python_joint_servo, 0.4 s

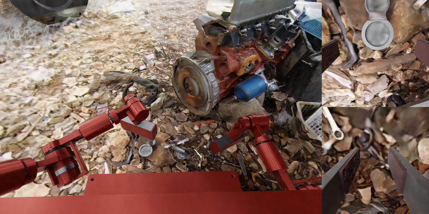R joints 122 -82 -101 -62 14 91 -18, 436 -310 73, 3 3 -100, 41 -91 -2, 35. L joints -124 -107 148 -59 -23 91 -32, 467 97 167, -3 -3 -100, -43 -90 4, 93. Torso joints 108. Base. Camera 114 -1 883, 62 0 -78, -2 -100 -2
right.servo_j([2.137, -1.436, -1.765, -1.077, 0.244, 1.588, -0.313])
right.gripper.move(0.035)
left.servo_j([-2.170, -1.861, 2.587, -1.034, -0.408, 1.586, -0.562])
left.gripper.move(0.093)
torso.move(0.108)
base.move(0.000, 0.000, 0.000)

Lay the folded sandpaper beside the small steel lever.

right.servo_j([2.084, -1.300, -1.610, -1.103, 0.280, 1.614, -0.204])
right.gripper.move(0.039)
left.gripper.move(0.094)
